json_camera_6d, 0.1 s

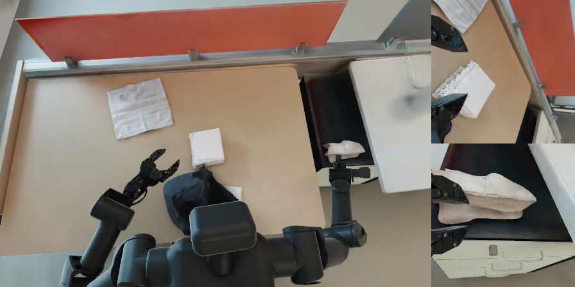R 654 98 1449, 36 -27 89, 14 96 24, 38. L -186 53 1144, 49 -52 70, 79 59 -12, 70. Camera 1441, 0 -35 -94
{"right": {"position": [0.654, 0.098, 1.449], "rotation": [0.924, -0.038, -0.381, 0.138, 0.961, 0.239], "gripper": 0.038}, "left": {"position": [-0.186, 0.053, 1.144], "rotation": [0.352, -0.616, -0.704, 0.795, 0.594, -0.123], "gripper": 0.070}}

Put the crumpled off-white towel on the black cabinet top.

{"right": {"position": [0.648, 0.102, 1.429], "rotation": [0.924, -0.036, -0.381, 0.136, 0.961, 0.240], "gripper": 0.040}, "left": {"position": [-0.174, 0.076, 1.127], "rotation": [0.495, -0.569, -0.657, 0.643, 0.748, -0.163], "gripper": 0.070}}
